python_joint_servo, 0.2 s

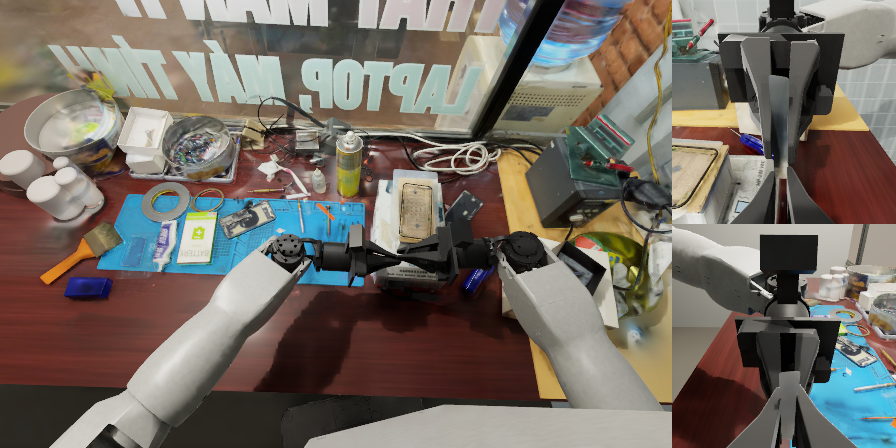R joints 20 -21 -2 110 -15 -1 71, 385 -130 232, 24 97 -9, 97 -24 0, 8. L joints 18 30 -53 -93 28 -5 57, 387 -119 202, -24 -97 -9, -97 24 0, 7. Torso joints -189. Base. Head -12 62. Camera 170 47 818, 46 -10 -88, -21 -98 0
right.servo_j([0.354, -0.368, -0.041, 1.924, -0.267, -0.014, 1.238])
right.gripper.move(0.008)
left.servo_j([0.316, 0.521, -0.925, -1.629, 0.490, -0.093, 0.989])
left.gripper.move(0.007)
torso.move(-0.189)
base.move(0.000, 0.000, 0.000)
head.move(-0.214, 1.081)

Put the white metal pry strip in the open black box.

right.servo_j([0.354, -0.368, -0.041, 1.924, -0.266, -0.014, 1.238])
right.gripper.move(0.000)
left.servo_j([0.311, 0.523, -0.923, -1.633, 0.490, -0.093, 0.982])
left.gripper.move(0.034)
